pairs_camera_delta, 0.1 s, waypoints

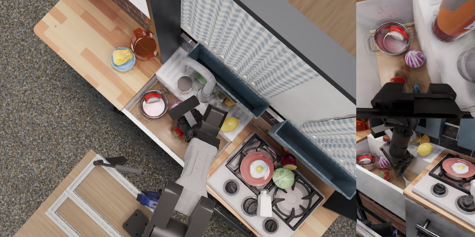R 56 46 947, -21 -26 94, 85 -53 4, 15. Camera 879, 0 -8 -100

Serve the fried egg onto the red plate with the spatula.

position x=+0 y=-1 z=+0 rotation rx=+0.2 ry=+0.0 rz=+0.0 grip=+15
